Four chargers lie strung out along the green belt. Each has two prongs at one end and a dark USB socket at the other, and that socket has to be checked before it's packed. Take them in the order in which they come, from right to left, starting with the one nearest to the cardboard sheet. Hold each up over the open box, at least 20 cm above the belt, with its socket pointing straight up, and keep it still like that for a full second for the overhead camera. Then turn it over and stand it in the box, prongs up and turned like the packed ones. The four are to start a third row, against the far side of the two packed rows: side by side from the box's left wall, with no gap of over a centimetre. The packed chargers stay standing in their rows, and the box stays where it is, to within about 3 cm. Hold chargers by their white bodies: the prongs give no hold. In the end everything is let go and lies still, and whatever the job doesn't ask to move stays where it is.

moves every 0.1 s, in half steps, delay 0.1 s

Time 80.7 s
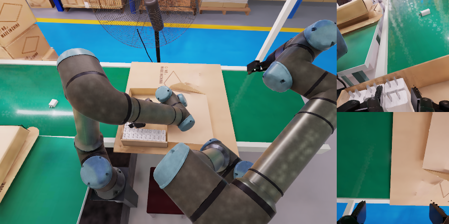C557 R599633390500587549400500501088 L451714373412546485506541591043

L497500495
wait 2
L501488504
L500476506
L485448518
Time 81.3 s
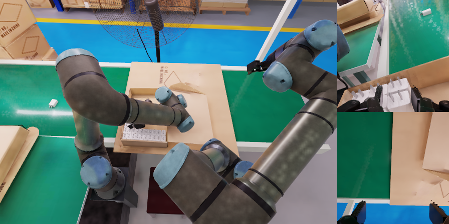C557 R599633390500587549400500501088 L451713373412546485506541591043

L472430528
L432432551493486489514
L404448567486474478515
L379468578481456462514
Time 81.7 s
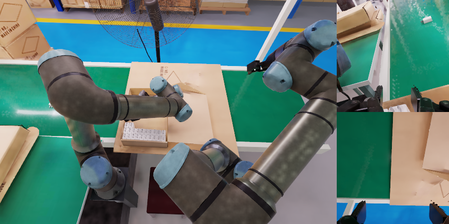C557 R599633390500587549400500501088 L443702379415548480503543590049

L381478578482450454500
L380488580486446447500
L382494581489450446500
L381500585498454444500
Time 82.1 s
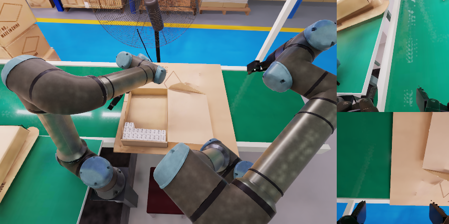C557 R599633390500587549400500501088 L421698393442566452490553584057

L379504584502456444500
L379508586510460446500
L378510588513462448500
L378516588521466450500
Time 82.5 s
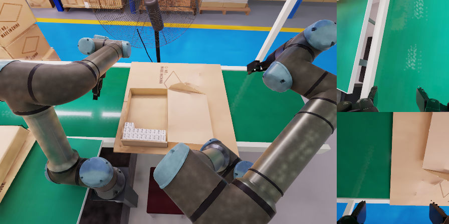C557 R599633390500587549400500501088 L400699409483580443487556582057

L377518590525466451500
L379524590534468454500
L379526592538468456500
L380534588549468460500
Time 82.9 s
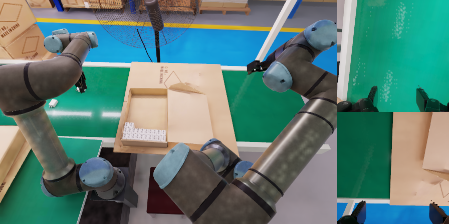C557 R599633390500587549400500501088 L378703425520589458485545588057

L381536591554468463500
L388544589559472473500
L391548588559474480500
L413554572546482488500
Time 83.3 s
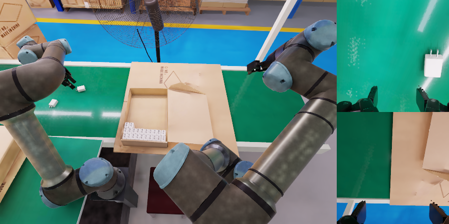C557 R599633390500587549400500501088 L357709442544590496474517595057

L432558558532486494500
L467548535513494498500
L484536522506496500500
L499520508
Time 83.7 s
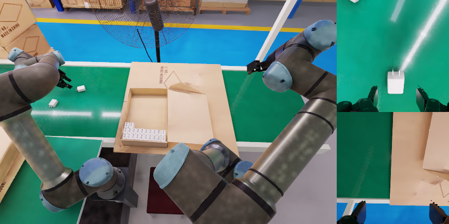C557 R599633390500587549400500501088 L346718452547587516467500594057

L501510504
hold
hold
hold
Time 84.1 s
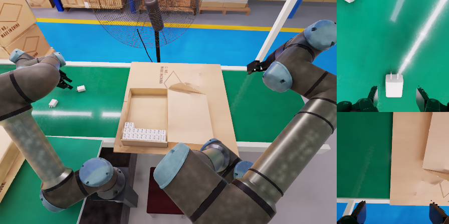C557 R599633390500587549400500501088 L346720452547587517467500594057

hold
L506512500
L512522502
L520542503
L527552503
L527554503
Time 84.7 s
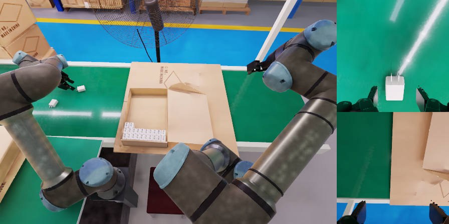C557 R599633390500587549400500501088 L348725453547587517467500594057

L523544506
L515530505
L511520504
L504510499500500500466
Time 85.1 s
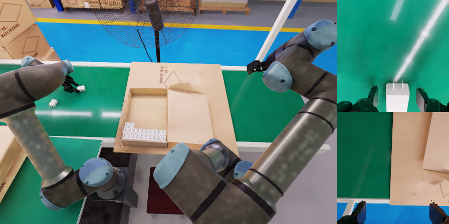C557 R599633390500587549400500501088 L352732454547587517467500594057

L502506501500500500466
L500502500500500500467
L500502500500500500483
L500500500500500500490
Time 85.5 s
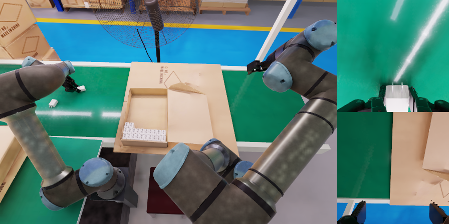C557 R599633390500587549400500501088 L353733454547587517467500594034

L500500500500500500490
L503486499500500500490
L505472497
L530440487498502499490
L550420477496504501490
L583404460485522501490
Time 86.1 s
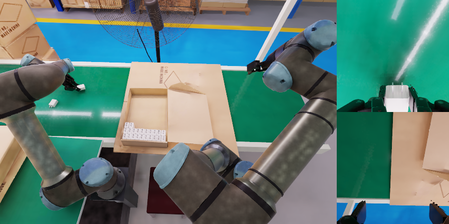C557 R599633390500587549400500501088 L355727452547587516467501594034

L598406453476538503490
L611408446463558503490
L608414448458564505490
L606420447454572504490
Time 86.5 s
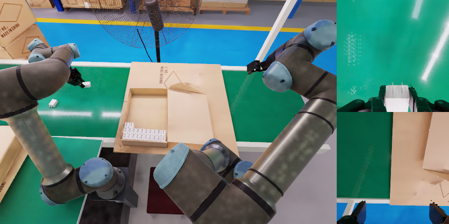C557 R599633390500587549400500501088 L373710443547588488492517598034

L604426446454574504490
L607428445453578503490
L609428446453578503490
L611428444451578502490
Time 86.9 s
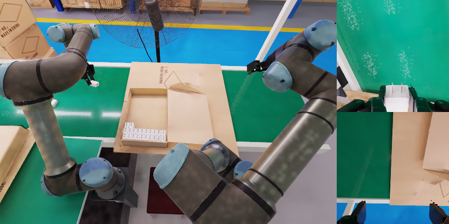C557 R599633390500587549400500501088 L393696433528578445535545582034

L609428444451578501490
L611428444449578502490
L611430446449576502490
L613430447446576503490
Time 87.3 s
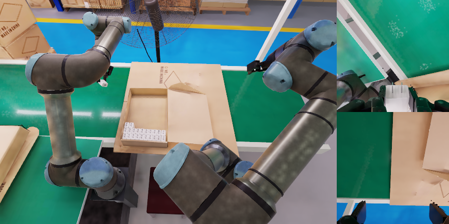C557 R599633390500587549400500501088 L413683423492556417565565538034

L610430448444576502490
L609430450440576503490
L607432451439574505490
L604434453434574509490
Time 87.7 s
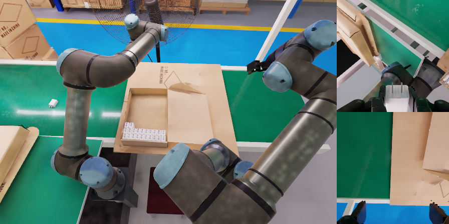C557 R599633390500587549400500501088 L433670414450524417569570479034

L602436454431574511490
L596442460425574517490
L592444465424572519490
L582446468424568525490
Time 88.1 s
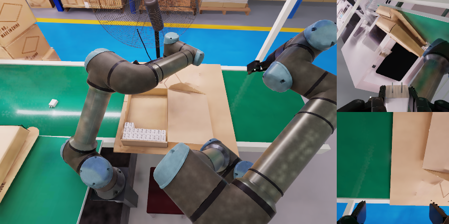C557 R599633390500587549400500501088 L452659406417487447540552424034

L577450471425564528490
L563460477435554531490
L555466480444544528490
L534478488464528520490
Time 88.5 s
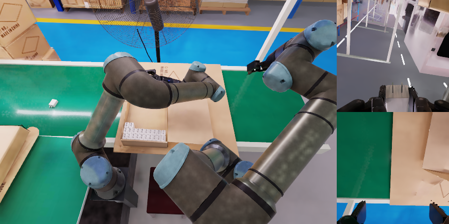C557 R599633390500587549400500501088 L465651401410457494499514401034

L522484492477518513490
L507492498491508508490
L503496499497504503490
hold
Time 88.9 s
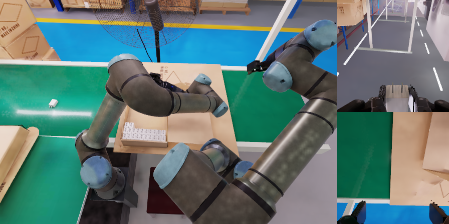C557 R599633390500587549400500501088 L469649400414450510488500401034

hold
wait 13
L503502499508502496490
L503506499515506492490
L504516493540512482490
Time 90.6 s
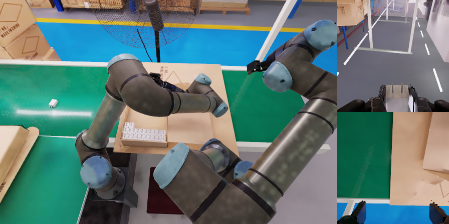C557 R599633390500587549400500501088 L469649400414451510487503401034

L505524491559518475490
L509534486582520468490
L511540487591520467490
L512550483598518465490
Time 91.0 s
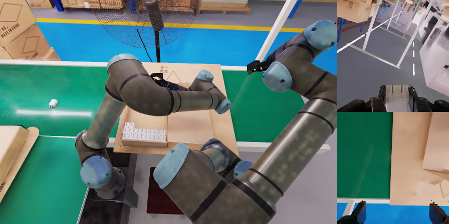C557 R599633390500587549400500501088 L470653398407462503480543412034

L515554482598516465490
L515560480599510468490
L518564479601506468490
L516570476601498470490
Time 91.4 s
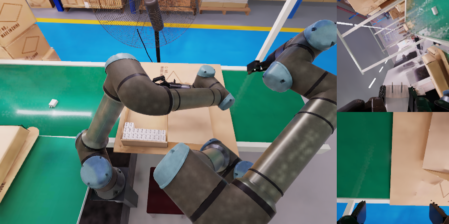C557 R599633390500587549400500501088 L473664395401484495488589457034

L517572474601496470490
L517574474600490472490
L519576475602486473490
L516576476600478472490
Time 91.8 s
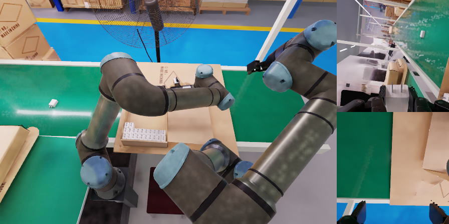C557 R599633390500587549400500501088 L476677390401509489506598520034

L515574475598474472490
L510574476593470474490
L508576475590466475490
L504578476570470481490
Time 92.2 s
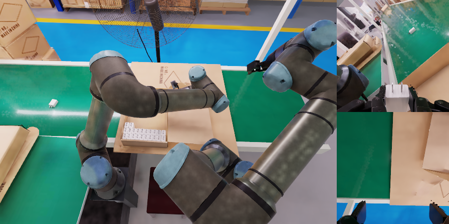C557 R599633390500587549400500501088 L479691386407534486513566574034

L497576476552476484490
L493558483523488493490
L489540488509494497490
L493518496
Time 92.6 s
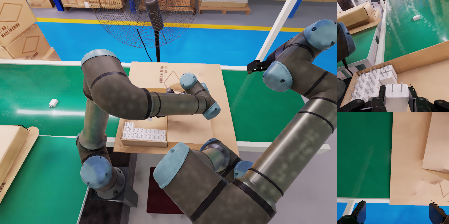C557 R599633390500587549400500501088 L478703382412546486506540591034

L496510499
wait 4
L491504497
L481508494
L460516487
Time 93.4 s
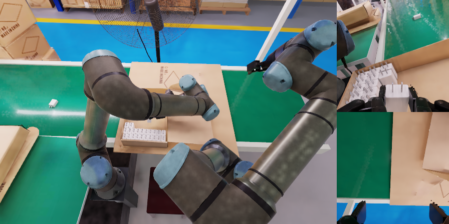C557 R599633390500587549400500501088 L477705381412546485506541591034

L446522484
L439526482
L441528482
L448528485
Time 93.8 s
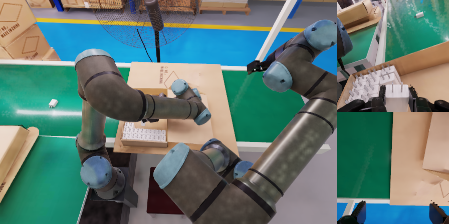C557 R599633390500587549400500501088 L468710378412546485506541591034

L454528487
L466524489
L473522491
L485516495
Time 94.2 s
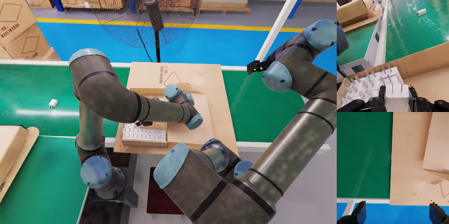C557 R599633390500587549400500501088 L460715376412546485506541591034

L491512497
L496506501500500500514
L497504503500500500509
L499500504500500500509
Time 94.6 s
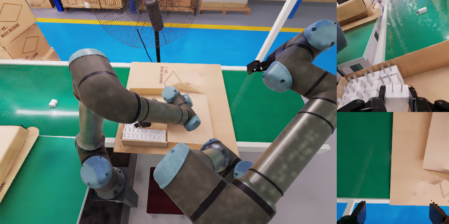C557 R599633390500587549400500501088 L458716375412546485506541591037

L501496503
L500488500
L500482500
L499484491
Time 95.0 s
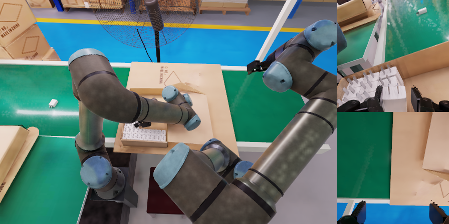C557 R599633390500587549400500501088 L458715376412546485506541591043

L497490484
L495496477
L496498480
L498500487
